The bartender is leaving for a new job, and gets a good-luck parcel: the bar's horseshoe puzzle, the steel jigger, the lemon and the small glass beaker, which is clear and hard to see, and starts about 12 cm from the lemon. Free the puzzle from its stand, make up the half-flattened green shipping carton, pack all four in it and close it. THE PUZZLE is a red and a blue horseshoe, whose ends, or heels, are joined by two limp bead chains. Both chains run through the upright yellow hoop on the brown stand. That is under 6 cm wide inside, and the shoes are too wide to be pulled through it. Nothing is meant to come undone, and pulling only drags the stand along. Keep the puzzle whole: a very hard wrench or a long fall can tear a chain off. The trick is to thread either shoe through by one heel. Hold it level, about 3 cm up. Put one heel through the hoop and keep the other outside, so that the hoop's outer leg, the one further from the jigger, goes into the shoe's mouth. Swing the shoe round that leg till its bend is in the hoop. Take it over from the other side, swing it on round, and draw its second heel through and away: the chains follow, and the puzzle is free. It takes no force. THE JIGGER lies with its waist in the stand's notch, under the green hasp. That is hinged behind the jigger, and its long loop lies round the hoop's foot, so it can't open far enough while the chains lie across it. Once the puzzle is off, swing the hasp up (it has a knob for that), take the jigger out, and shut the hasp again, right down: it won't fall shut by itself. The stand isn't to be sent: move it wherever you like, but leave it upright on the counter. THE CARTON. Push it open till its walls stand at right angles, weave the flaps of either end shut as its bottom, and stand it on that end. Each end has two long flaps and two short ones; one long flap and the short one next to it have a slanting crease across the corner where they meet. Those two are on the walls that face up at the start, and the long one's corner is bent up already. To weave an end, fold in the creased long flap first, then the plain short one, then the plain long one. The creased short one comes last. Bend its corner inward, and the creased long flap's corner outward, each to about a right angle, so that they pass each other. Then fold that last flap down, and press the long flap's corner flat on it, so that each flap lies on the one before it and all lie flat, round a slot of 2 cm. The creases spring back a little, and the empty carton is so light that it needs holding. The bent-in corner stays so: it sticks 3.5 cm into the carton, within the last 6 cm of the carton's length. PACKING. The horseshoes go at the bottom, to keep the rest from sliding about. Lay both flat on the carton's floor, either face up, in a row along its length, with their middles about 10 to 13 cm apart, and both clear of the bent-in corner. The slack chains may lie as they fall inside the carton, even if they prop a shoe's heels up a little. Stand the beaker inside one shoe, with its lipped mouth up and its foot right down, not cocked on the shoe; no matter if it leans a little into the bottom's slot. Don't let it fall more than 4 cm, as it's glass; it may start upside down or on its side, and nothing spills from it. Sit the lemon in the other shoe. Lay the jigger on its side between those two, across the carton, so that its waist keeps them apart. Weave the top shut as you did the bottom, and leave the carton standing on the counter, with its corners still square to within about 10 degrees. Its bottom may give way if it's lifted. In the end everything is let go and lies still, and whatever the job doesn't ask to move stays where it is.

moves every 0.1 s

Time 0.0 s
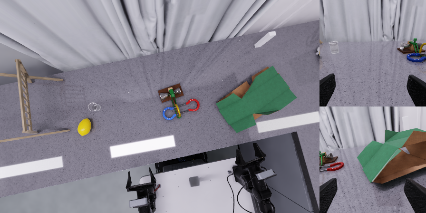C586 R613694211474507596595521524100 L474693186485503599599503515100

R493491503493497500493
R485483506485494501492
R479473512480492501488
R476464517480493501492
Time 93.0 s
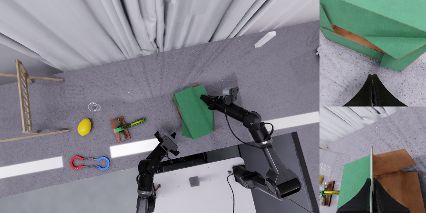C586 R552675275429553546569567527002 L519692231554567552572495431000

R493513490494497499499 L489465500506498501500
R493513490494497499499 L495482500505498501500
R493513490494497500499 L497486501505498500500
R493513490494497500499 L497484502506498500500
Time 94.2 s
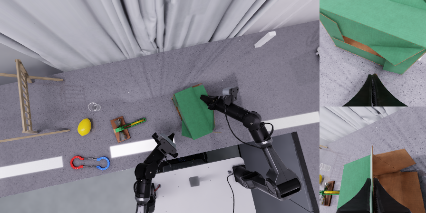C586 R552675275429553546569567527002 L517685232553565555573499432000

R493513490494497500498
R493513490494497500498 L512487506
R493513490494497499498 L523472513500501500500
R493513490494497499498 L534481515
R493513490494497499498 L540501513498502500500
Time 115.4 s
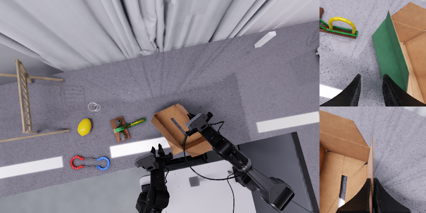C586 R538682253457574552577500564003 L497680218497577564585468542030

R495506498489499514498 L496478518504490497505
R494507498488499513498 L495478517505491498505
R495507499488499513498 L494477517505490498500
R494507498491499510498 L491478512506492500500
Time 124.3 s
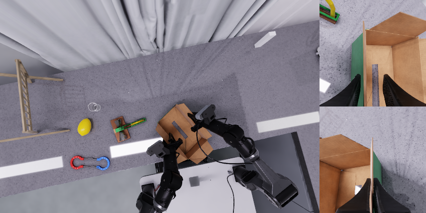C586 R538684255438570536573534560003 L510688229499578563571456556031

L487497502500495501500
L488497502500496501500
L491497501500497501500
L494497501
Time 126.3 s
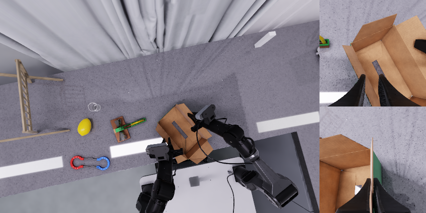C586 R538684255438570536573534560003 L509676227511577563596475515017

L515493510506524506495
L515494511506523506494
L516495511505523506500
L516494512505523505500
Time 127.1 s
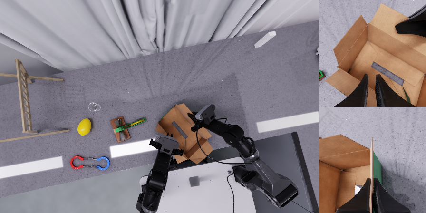C586 R538684255438570536573534560003 L512675232525578558594496465005

L516493508504523504490
L514493505503516500500
L513493502502509497500
L512493501502503494500
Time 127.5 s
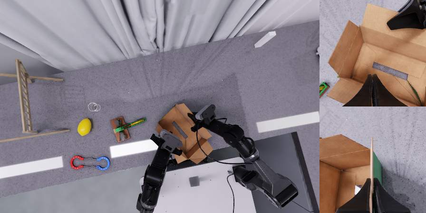C586 R538684255438570536573534560003 L513675234528579554587503450000

L512493501502501494500
L512493501502501493500
L512493501502501493500
L510493501502501494500
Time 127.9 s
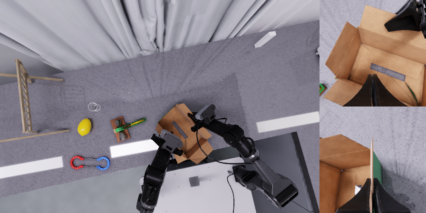C586 R538684255438570536573534560003 L514675234531578554587500450000

L507495501502501496500
L504496500
L502498500
hold
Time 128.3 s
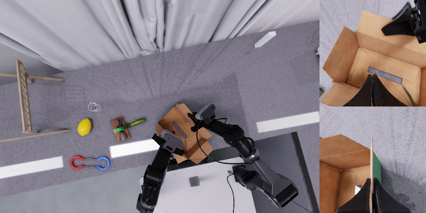C586 R538684255438570536573534560003 L515674234533577555586499450000

hold
hold
L492510492
L483520485499499500500
L483519486
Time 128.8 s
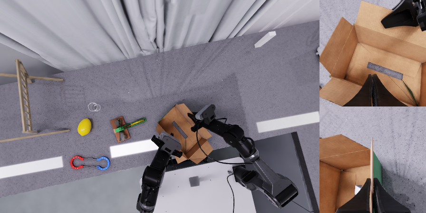C586 R538684255438570536573534560003 L513678231533577554586498449000

L480514486499498501500
L479512485499499501500
L478517485497499502500
L479523486495500503500
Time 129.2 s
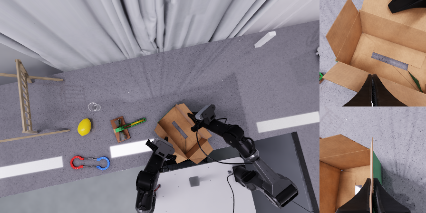C586 R538684255438570536573534560003 L507682227532578554587499450000

R501502500495500506498 L483531489492500504500
R501503501490500511498 L486536493491500504500
R501505500486499515498 L491537495491500504500
R501506500484499517498 L494537497491500504500
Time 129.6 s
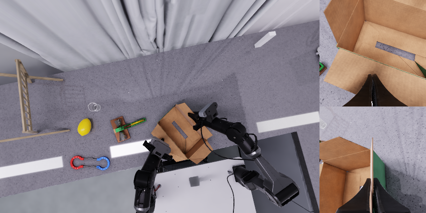C586 R539685255430565530568547556003 L503689225529581551587500450000

R501507500483498518498 L496531498492499503500
R500507499482498518498 L496525498493500502500
R500508498481497519498 L497520497493500502500
R499509497481497519498 L497518497493500502500
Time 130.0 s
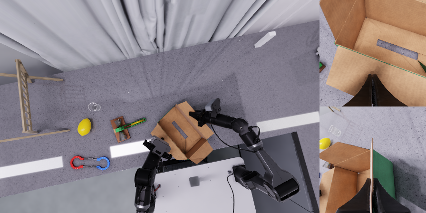C586 R540686256418554521557568547003 L503691225529581550587500450000

R498509497481497519498 L497518497493500502500
R498510496481496519498 L497518497494500502500
R498510495481496520498 L497515496495500502500
R497510495480496520498 L498514496495500502500
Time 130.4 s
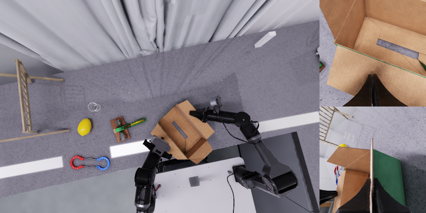C586 R541687257409540513542584535003 L503692225529582550587500450000

R497511495480496521498 L498513497495500501500
R497511495480496521498 L498513497495500501500
R497510495485496515498 L498513496495500501500
R497508495491497509498 L498513496495500501500
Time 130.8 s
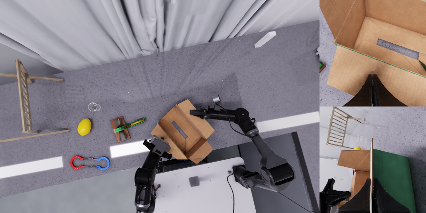C586 R542689258404526508527594522003 L503692225528582550587500450000

R497506494496497503498 L496507483495500501500
R497506494499497500498 L494501469496500501500
R496505494500497498498 L492496458496501500500
R496505494500497498498 L499495450496501500500
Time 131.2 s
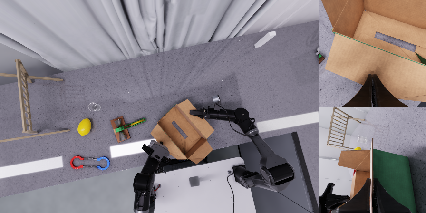C586 R541689258404526508527594522003 L501691218528583549587500451000

R497505493499497499498 L507493449
R497505493498497500498 L511492456500500499500
R497505493498496501498 L517492462
R497505493498496501498 L522495465503500497500
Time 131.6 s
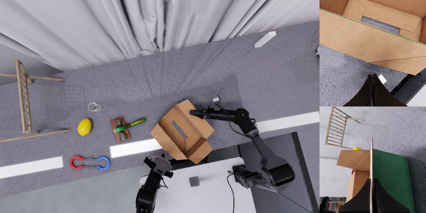C586 R541689258404527509528593523003 L505691203528584546586499449000

R497505493498496501498 L526497465503500497500
R497506493498496501498 L518496478503499498500
R497505493498496501498 L520499484504498498500
R497505493498496501498 L526503486505498497500
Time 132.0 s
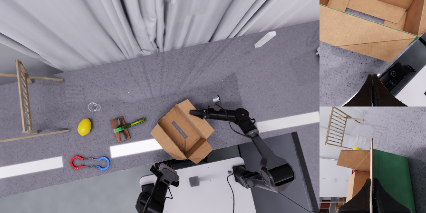C586 R541689258404527509528593523003 L513693193529584546586499449000

R497505493498496501498 L522502490504498497500
R497505493498496501498 L519506507505498497500
R497505493498496501498 L519511522505499498500
R497505493498496501498 L516509522505500499500
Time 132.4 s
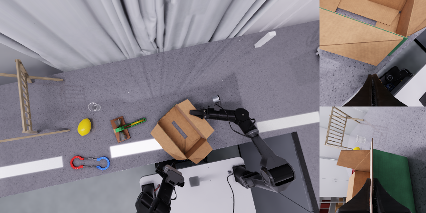C586 R541689258404527509528593523003 L519697193530582548587497450000

R497505493498496501498 L514509525509504496500
R497506493498496501498 L512509526513507494500
R497505493498496501498 L511502530517510491500
R497505493498496501498 L512496532519512489500
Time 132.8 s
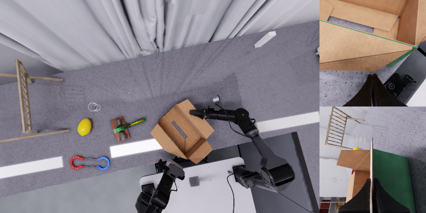C586 R541689258404527509528593523003 L522703199539576552582497443000

R497505493498496501498 L509490525515508492500
R497506493498496501498 L506488518511504495500
R497506493498496501498 L496478503507500496500
R497505493498496501498 L487469492505498497500
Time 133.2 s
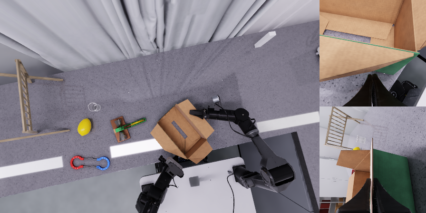C586 R541689258404527509529593523003 L523702202546570555578498437000

R497505493498496501498 L483463484504498497500
R497505493498496501498 L475467483502494498514
R497506493498496501498 L468472484500490499508
R497505493498496501498 L475479491500491499500
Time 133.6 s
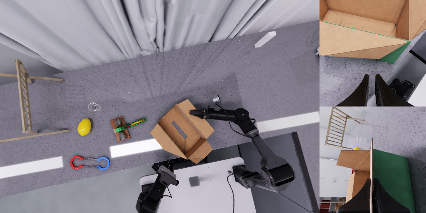C586 R541689258404527509529593523003 L514695196542570557582497443008

R497505493498496501498 L472487496498488498505
R497505493498496501498 L466492499497485498507
R497505493498496501498 L472492500498487498500
R497506493498496501498 L471494499497486498509
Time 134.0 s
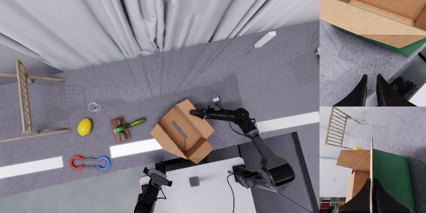C586 R541689258404527509529593523003 L503695194533573560590495456015

R497505493498496501498 L468495498497484497509
R497505493498496501498 L473495499497486497500
R497506493498496501498 L472496499497485498509
R497505493498496501498 L468497498496484498509
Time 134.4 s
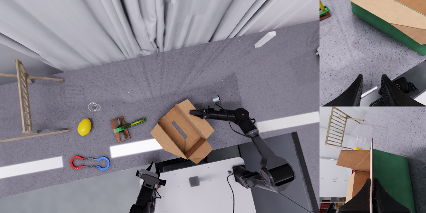C586 R541689258404527509529593523003 L493696192523576560596493473027

R497505493498496501498 L474495499498487498500
R497506493498496501498 L471495499498486498509
R497505493498496501498 L468494499497485498508
R497505493498496501498 L475493500498487498500
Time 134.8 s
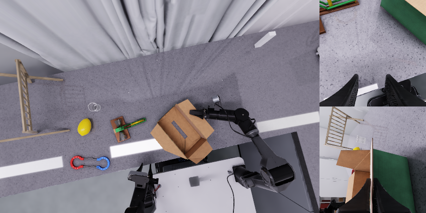C586 R541689258404527509529593523003 L481697191512579560599491492037

R497505493498496501498 L473494500498487498509
R497505493498496501498 L468495500497484498509
R497506493498496501498 L473495500498487498505
R497506493498496501498 L471497500497486498509
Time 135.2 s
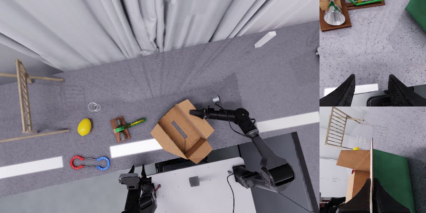C586 R541689258404527509529593523003 L472697189502581559599491509048

R497505493498496501498 L465500499495484498509
R497506493498496501498 L472499500496488498500
R497505493498496501498 L469499500496486498509
R497505493498496501498 L464500499495484498509
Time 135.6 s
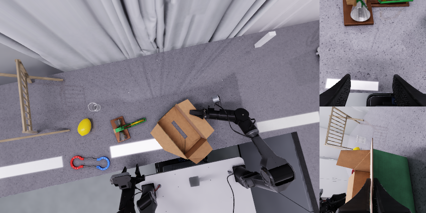C586 R541689258404527509529593523003 L462698188493584554596491525060

R497505493498496501498 L470499499496486498500
R497506493498496501498 L467500499496485498509
R497505493498496501498 L463500499495483498508
R497505493498496501498 L469499500496486499500
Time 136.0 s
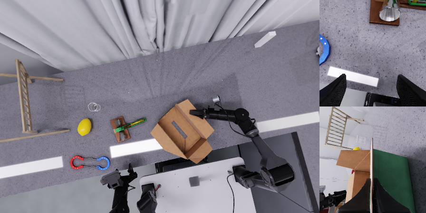C586 R541689258404527509529593523003 L452700186487588546591492542070

R497505493498496501498 L465498499497484500509
R497505493498496501498 L460499499496482500509
R497505493498496501498 L467497500497485500505
R497505493498496501498 L466498499497485501509
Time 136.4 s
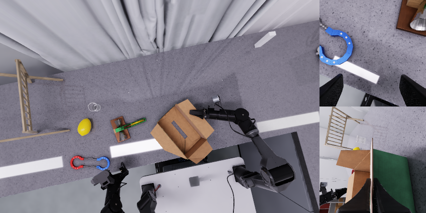C586 R541689258404527509529593523003 L442701185481590538582493557081

R497506493498496501498 L466498498497485501509
R497506493498496501498 L466497498497485501500
R497505492498496501498 L475496499498490501500
R497505493498496501498 L479495499499492501509
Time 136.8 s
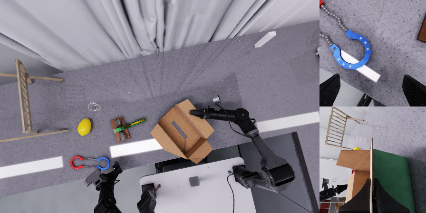C586 R541689258404527509529593523003 L434702184477592531574495567089

R497506492498496501498 L480495500499492502509
R497506493497496501498 L480495499499492502500
R497505493498496501498 L482495499499493502500
R497505493498496501498 L484494499499494502500
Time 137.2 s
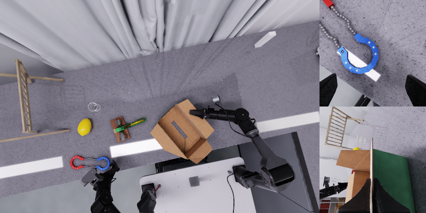C586 R541689258404527509529593523003 L429703184475593528569497572095

R497506493497496501498 L485494499499494502500
R497506493497496501498 L485494499499494502500
R497505493498496501498 L486494499499495502500
R497506493498496501498 L488494499500496502500
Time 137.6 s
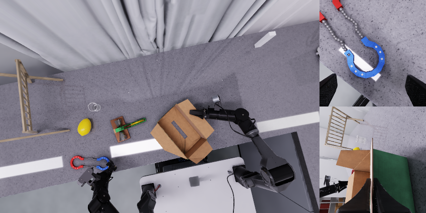C586 R541689258404527509529593523003 L426703184474593525565498576095

R497506493498496501498 L491493499500497503500
R497506493498496501498 L493493499500498503500
R497506493497496501498 L493492500500499503500
R497506493498496501498 L494492500
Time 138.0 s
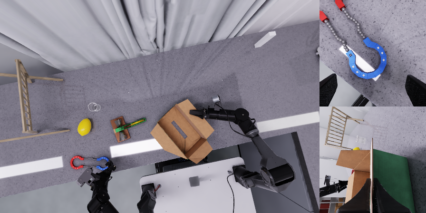C586 R541689258404527509529593523003 L425703184474593524564498577095

R497506493498496501498 L494492500
R497506493498496501498 L496494500
R497506493498496501498 L498496499
R497506493498496501498 L499498499
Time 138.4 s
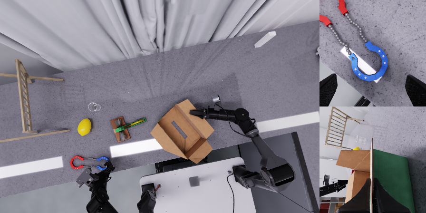C586 R541689258404527509529593523003 L424702184472593524564499577095

R497506493498496501498
R497506493498496501498
R497506493498496501498
R497505493498496501498
R497506493498496501498
R497506493497496501498 L497512500
R497506493498496501498 L495522501
R497506493498496501498 L495523501
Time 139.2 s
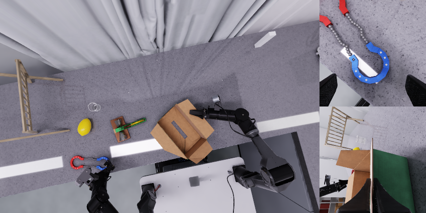C586 R541689258404527509529593523003 L423704184471593524563499578095

R497506493498496501498 L495524502500500499500
R497506493498496501498 L495522503
R497506493497496501498 L496521504
R497506493498496501498 L497519504
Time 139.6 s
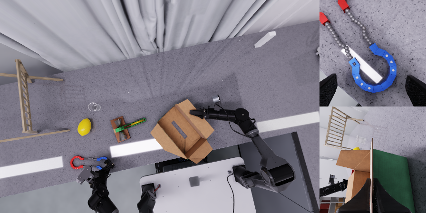C586 R541689258404527509529593523003 L421710184471593523562500578095

R497506493498496501498 L498516505
R497506493498496501498 L499514504
R497506493497496501498 L500513504
R497506493498496501498 L500512503
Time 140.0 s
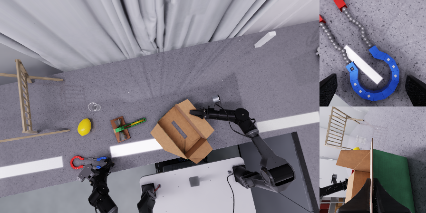C586 R541689258404527509529593523003 L420714185471593524563500578095

R497506493498496501498 L500511503
R497506493498496501498 L500511503
R497506493498496501498 L501509503
R497506493498496501498 L502507502
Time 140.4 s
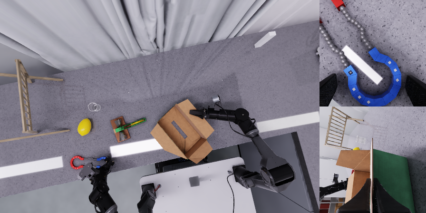C586 R541689258404527509529593523003 L419716185471593524563500578095

R497506493498496501498 L503505501
R497506493498496501498 L503504501
R497506493498496501498 L503504501500500500470
R497506493498496501498 L503504501500500500470
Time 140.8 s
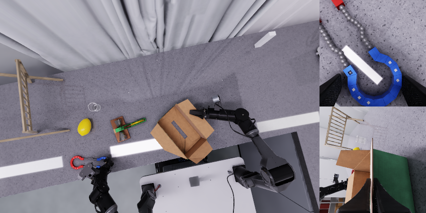C586 R541689258404527509529593523003 L419716185471593524563500578080

R497506493498496501498 L502503501500500500484
R497506493497496501498 L502503501500500500490
R497506493498496501498 L502502501500500499490
R497506493498496501498 L502502500500500499490
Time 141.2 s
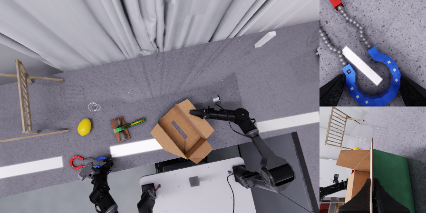C586 R541689258404527509529593523003 L419716186471592524563499578077

R497506493498496501498 L502502499
R497506493497496501498 L502502500
R497506493498496501498 L502502500
R497506493498496501498 L502502500
R497506493498496501498 L502502499
R497506493498496501498 L502502499
R497506493498496501498 L502501500
R497506493497496501498 L501501499
R497506493498496501498 L501501499
R497506493498496501498 L501501500
R497506493498496501498 L501501499
R497506493497496501498
R497506493498496501498
R497506493498496501498 L500491500
R497506493498496501498 L500481500
R497506493497496501498 L493468500
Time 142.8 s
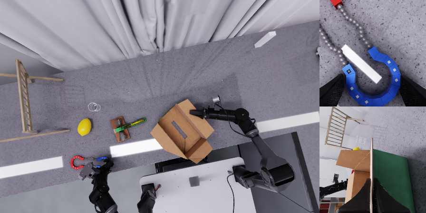C586 R541689258404527509529593523003 L421716185474594523563499578077

R497506493498496501498 L484456501
R497506493498496501498 L474445503502500505490
R497506493498496501498 L469441503503500506490
R497506493498496501498 L470439502504500508490
